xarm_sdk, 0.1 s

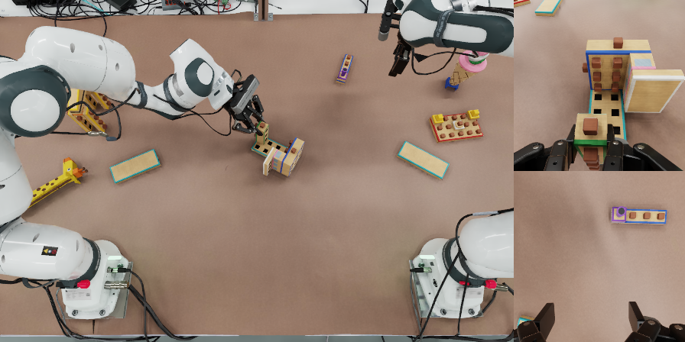R 577 -395 202, 0 0 -100, 95 -30 0, 82. L 415 21 92, -34 -62 -71, -88 48 0, 32. Camera -89 23 1038, 35 1 -94, 0 -100 -1
right.set_servo_cartesian([576.6, -394.9, 202.2, -180.0, 0.0, 72.4])
right.set_gripper_position(780)
left.set_servo_cartesian([415.2, 20.6, 91.5, -179.8, -45.0, -118.7])
left.set_gripper_position(305)

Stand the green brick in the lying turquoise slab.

right.set_servo_cartesian([576.7, -394.8, 202.1, -180.0, 0.0, 72.4])
right.set_gripper_position(776)
left.set_gripper_position(471)
